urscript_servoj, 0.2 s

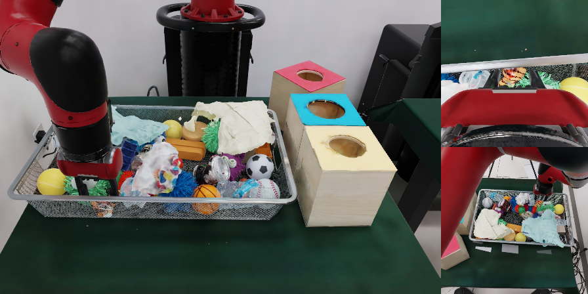R joints -27 -11 -8 63 12 40 70, 710 -246 52, 1 -1 -100, -14 -99 0, 45. Camera 1177 -68 521, -79 8 -61, 7 100 4
servoj([-0.4755, -0.1952, -0.1479, 1.0953, 0.2070, 0.6954, 1.2157])
rq_move(7)

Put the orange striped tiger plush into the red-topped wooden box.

servoj([-0.4783, -0.1944, -0.1456, 1.1026, 0.2080, 0.6892, 1.2165])
rq_move(2)
